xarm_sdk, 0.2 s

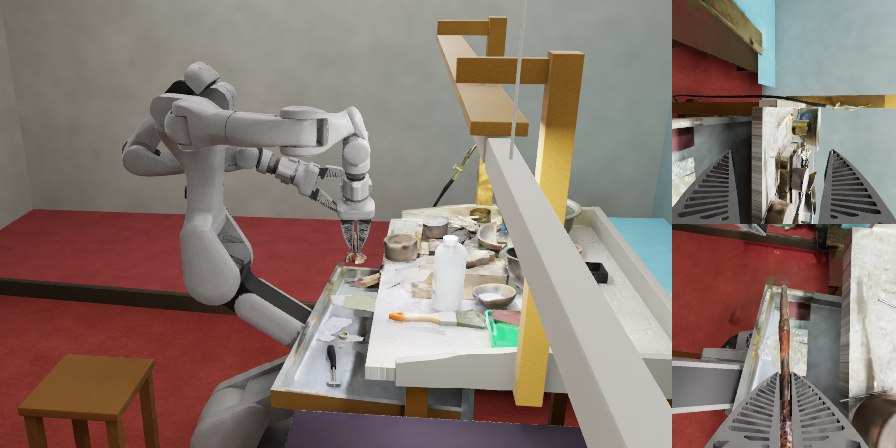R 400 45 208, -1 30 -95, 100 9 1, 11. L 369 255 294, 94 -2 -34, 34 0 94, 119. Camera 515 -1769 938, -9 94 -34, 100 9 0
right.set_servo_cartesian([400.1, 44.9, 208.4, 179.3, -17.3, 95.1])
right.set_gripper_position(80)
left.set_servo_cartesian([369.3, 254.9, 293.6, 110.1, 0.6, 89.2])
left.set_gripper_position(842)

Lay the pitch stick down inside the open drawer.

right.set_servo_cartesian([398.3, 44.2, 138.7, 180.3, -17.9, 93.4])
right.set_gripper_position(0)
